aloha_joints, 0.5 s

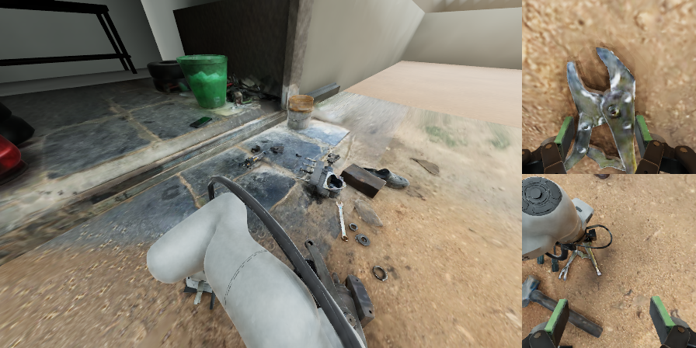R joints -9 -58 -30 -150 -12 121 -27, 302 -493 403, 46 0 -89, 1 -100 0, 90. L joints -42 71 -26 -48 28 114 -73, 463 -379 12, 1 2 -100, 20 -98 -1, 72. Camera 151 81 714, 0 73 -69, 100 0 0
[-0.736, 1.233, -0.451, -0.842, 0.488, 1.986, -1.270, 0.79, -0.162, -1.007, -0.519, -2.624, -0.215, 2.103, -0.465, 1.00]

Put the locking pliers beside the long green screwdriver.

[-0.736, 1.252, -0.458, -0.822, 0.484, 1.989, -1.238, 0.35, -0.162, -1.007, -0.519, -2.624, -0.215, 2.103, -0.465, 1.00]
